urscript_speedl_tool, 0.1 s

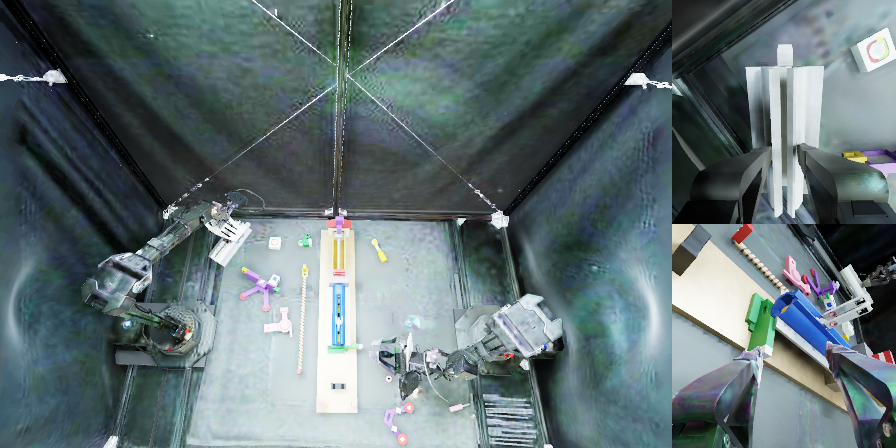R 143 1119 157, -93 31 21, -12 -77 62, 48. L -328 1117 506, 3 100 9, 84 2 -54, 21. Camera 1216, 2 89 45, 100 -2 0

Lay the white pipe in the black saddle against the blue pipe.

speedl(in_tool([-0.004, 0.001, 0.001, 0.00, 0.00, 0.00]), a=5) # right
rq_move(51) # right
speedl(in_tool([0.003, 0.001, -0.059, -0.02, -0.04, -0.04]), a=5) # left
rq_move(255) # left
